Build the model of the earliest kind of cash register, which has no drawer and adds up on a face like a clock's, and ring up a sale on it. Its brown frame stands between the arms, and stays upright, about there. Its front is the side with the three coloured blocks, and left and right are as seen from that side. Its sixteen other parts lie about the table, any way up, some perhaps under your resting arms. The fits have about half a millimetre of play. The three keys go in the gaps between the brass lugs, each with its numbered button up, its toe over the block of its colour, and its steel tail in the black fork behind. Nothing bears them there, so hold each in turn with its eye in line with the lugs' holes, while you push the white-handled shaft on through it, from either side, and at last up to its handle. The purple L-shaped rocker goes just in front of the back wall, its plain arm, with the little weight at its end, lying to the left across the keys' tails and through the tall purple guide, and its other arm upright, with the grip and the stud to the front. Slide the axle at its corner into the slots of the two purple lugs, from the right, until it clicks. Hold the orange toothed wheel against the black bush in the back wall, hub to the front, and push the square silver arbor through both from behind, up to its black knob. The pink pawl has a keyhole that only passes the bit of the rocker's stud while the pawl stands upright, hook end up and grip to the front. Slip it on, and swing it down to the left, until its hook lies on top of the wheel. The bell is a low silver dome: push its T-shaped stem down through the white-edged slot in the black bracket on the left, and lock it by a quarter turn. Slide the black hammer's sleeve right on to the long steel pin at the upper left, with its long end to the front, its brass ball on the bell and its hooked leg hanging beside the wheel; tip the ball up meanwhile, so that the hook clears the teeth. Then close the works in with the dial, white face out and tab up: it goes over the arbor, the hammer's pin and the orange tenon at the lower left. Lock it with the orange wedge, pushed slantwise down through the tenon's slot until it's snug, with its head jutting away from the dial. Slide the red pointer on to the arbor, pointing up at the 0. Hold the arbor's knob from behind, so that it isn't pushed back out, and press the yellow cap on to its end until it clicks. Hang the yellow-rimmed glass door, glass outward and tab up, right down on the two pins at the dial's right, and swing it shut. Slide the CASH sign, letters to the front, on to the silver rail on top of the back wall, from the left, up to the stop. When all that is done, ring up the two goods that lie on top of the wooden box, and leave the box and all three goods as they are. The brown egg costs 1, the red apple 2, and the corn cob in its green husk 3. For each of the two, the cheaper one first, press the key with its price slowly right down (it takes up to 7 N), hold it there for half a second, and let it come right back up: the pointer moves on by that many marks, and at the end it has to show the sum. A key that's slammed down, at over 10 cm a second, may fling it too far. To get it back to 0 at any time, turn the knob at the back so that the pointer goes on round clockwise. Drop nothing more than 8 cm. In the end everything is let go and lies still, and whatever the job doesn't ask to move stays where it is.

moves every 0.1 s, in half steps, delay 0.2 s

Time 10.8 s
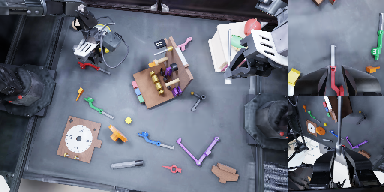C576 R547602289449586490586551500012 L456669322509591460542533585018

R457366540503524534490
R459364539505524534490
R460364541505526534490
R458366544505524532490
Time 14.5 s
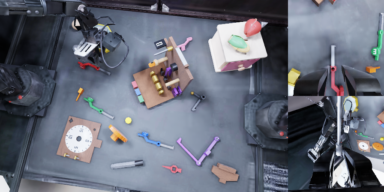C576 R499573330431571517557567452012 L456669322509591460542533585018

R490552531490506490490
R487562536490508490490
R496540529492506493490
R498542527492506493490
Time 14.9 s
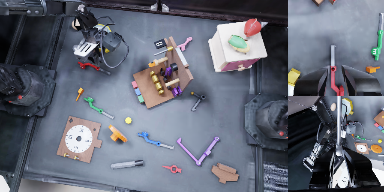C576 R495583335437576515560560447012 L456669322509591460542533585018

R496550529492506491490
R493562532490508490490
R497540525492506493490
R500540527492506493490
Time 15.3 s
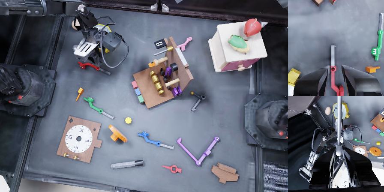C576 R493594338442580512562553443012 L456669322509591460542533585018

R500548529492508491490
R500562531490508490490
R504538526494506493490
R506538525494508493490
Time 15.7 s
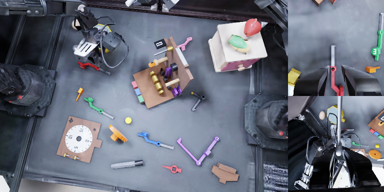C576 R490606342447584508564546438012 L456669322509591460542533585018

R504546526492508491490
R504560528490508490490
R507538525492506493490
R509538525494508493490
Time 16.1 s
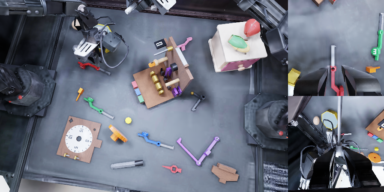C576 R489617344453588505565539435012 L456669322509591460542533585018

R507546523492508491490
R507560523490508490490
R511536522492506493490
R513536524494508493490
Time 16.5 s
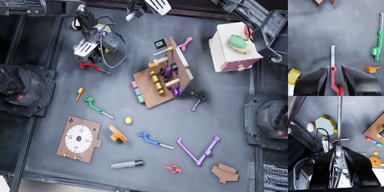C576 R488629347459591501566531431012 L456669322509591460542533585018

R513544522492508493490
R513558522492508490490
R512538520494508493490
R514538519492508493490
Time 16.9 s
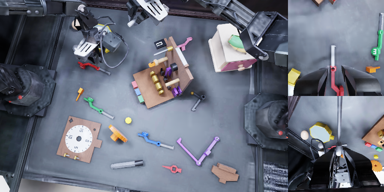C576 R489641349464593497566523428012 L456669322509591460542533585018

R516544519492508493490
R519560520492508490490
R516536519494508493490
R518538517492508493490
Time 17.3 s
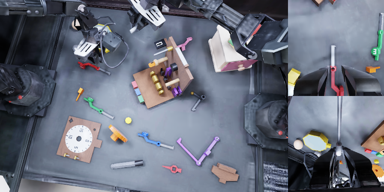C576 R490652350470595493565516426012 L456669322509591460542533585018

R520544516492508491490
R520550516492508490490
R516524517495508495490
R517516511495506497490
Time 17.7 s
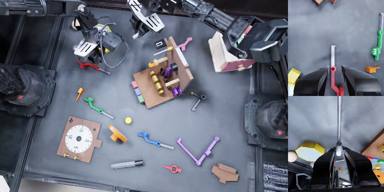C576 R492664351476596489564507424012 L456669322509591460542533585018

R516512509496506499490
R517518504495504497490
R521518504495504497490
R519512504495504497490
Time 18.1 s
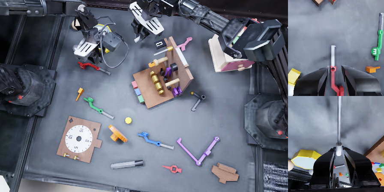C576 R493671352478597486563504423012 L456669322509591460542533585018

R518508506496504499490
R517500502
R518496500497502503490
R518488498
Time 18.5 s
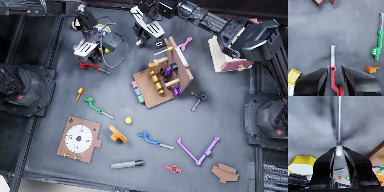C576 R494675351479597484563501422012 L456669322509591460542533585018

R518480496499502506490
R515466501500502508490
R509462504501502506490
R508462509
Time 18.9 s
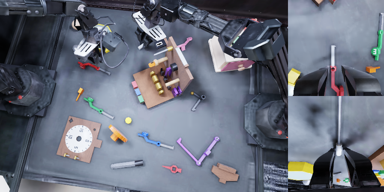C576 R496680349479596481564499423012 L456669322509591460542533585018

R508460509
R508460509
R508462510
R506468511
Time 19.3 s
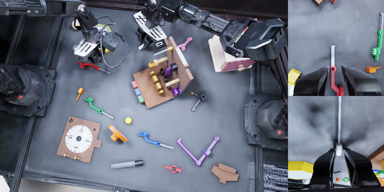C576 R496679348479596481564499423012 L456669322509591460542533585018

R505486503
R502492500
hold
hold
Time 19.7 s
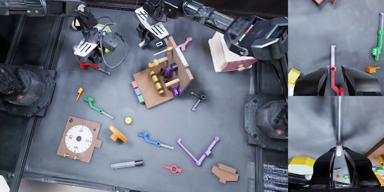C576 R497675349477596482563501422012 L456669322509591460542533585018

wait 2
R500510500
R498516500498502502490
R498518500
R500516502
R500516502
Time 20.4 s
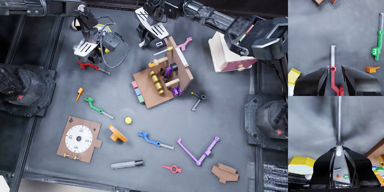C576 R497676349476596482563501422012 L456669322509591460542533585018

R502520502
R502524500
R502526500
R502524500
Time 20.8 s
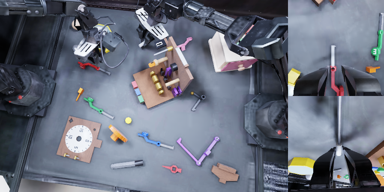C576 R497676349476595483562502422012 L456669322509591460542533585018

R502520500
R502520500
R502520500
R504518499498500498516
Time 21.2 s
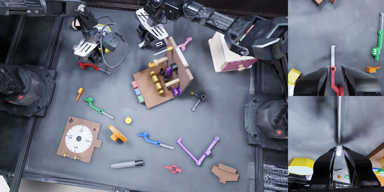C576 R497677350475595483562502422012 L456669322509591460542533585018

R502510502498500500516
R500508500498500500513
R500504500
hold
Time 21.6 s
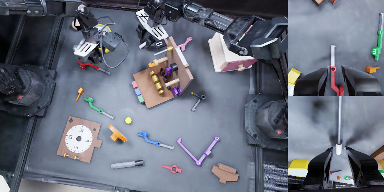C576 R497679350475595482562501422026 L456669322509591460542533585018

hold
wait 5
R500486502
R505476505
R509452512502502500500
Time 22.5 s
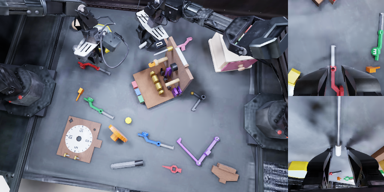C576 R497680349476595481562500422027 L456669322509591460542533585018

R507428521
R492408520504504499500
R475396518504506499500
R474414512504506499500
